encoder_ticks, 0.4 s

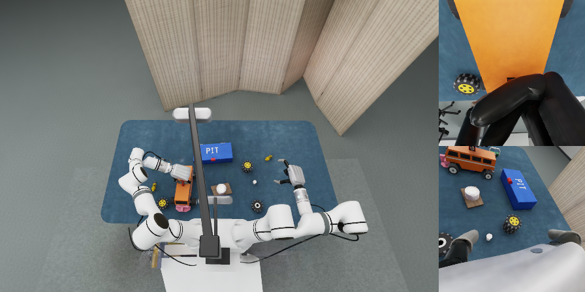R joints 2 -61 2 -112 -87 83 3, 308 -322 244, 42 72 -55, 90 -27 34, 98, tips -5 66 147, -11 154 152, -14 79 81, -30 80 71, -46 83 61. L joints -57 -90 17 -21 145 96 -37, 298 206 111, -39 3 -92, -9 -100 0, 9, tips -2 95 116, 21 108 143, 18 80 81, 34 81 71, 54 79 71. Camera -100 -13 1288, 48 0 -88, -2 -100 -1
2073,1359,2073,779,1058,2988,2082,98,-5,66,147,-11,154,152,-14,79,81,-30,80,71,-46,83,61,1394,1023,2244,1804,3697,3137,1632,9,-2,95,116,21,108,143,18,80,81,34,81,71,54,79,71

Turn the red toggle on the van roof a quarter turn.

2073,1359,2073,779,1058,2988,2082,98,-5,66,147,-11,154,152,-14,79,81,-30,80,71,-46,83,61,1391,1023,2244,1805,3700,3140,1634,36,0,91,124,21,118,147,18,80,81,33,81,71,54,79,71
